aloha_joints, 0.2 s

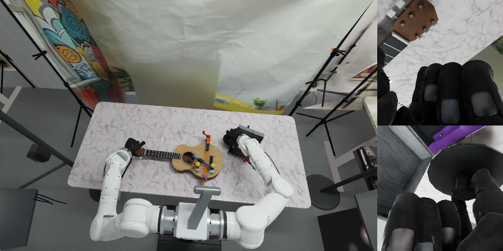R joints -40 -46 21 -66 -35 -7 11, 595 -235 95, -4 49 -87, -100 -6 2, 23, tips 20 -136 207, 31 -153 191, 12 -122 113, 25 -126 115, 25 -115 98. L joints 105 -49 -108 -110 69 -35 -30, 427 377 175, -1 -11 -99, 100 -6 0, 56, tips -30 132 197, -19 197 201, -9 130 109, -4 126 98, 9 126 85. Camera -80 13 1416, 50 3 -87, 7 -100 0
[1.831, -0.862, -1.881, -1.925, 1.209, -0.607, -0.516, 0.60, -0.030, 0.132, 0.197, -0.019, 0.197, 0.201, -0.009, 0.130, 0.109, -0.004, 0.126, 0.098, 0.009, 0.126, 0.085, -0.694, -0.807, 0.369, -1.151, -0.618, -0.117, 0.190, 0.25, 0.020, -0.136, 0.207, 0.031, -0.153, 0.191, 0.012, -0.122, 0.113, 0.025, -0.126, 0.115, 0.025, -0.115, 0.098]

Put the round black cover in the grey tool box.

[1.831, -0.862, -1.881, -1.925, 1.209, -0.607, -0.516, 0.63, -0.029, 0.133, 0.197, -0.019, 0.197, 0.201, -0.009, 0.130, 0.109, -0.004, 0.126, 0.098, 0.009, 0.126, 0.085, -0.732, -0.711, 0.403, -1.277, -0.574, -0.034, 0.213, 0.00, 0.020, -0.136, 0.207, 0.031, -0.153, 0.191, 0.012, -0.122, 0.113, 0.025, -0.126, 0.115, 0.025, -0.115, 0.098]
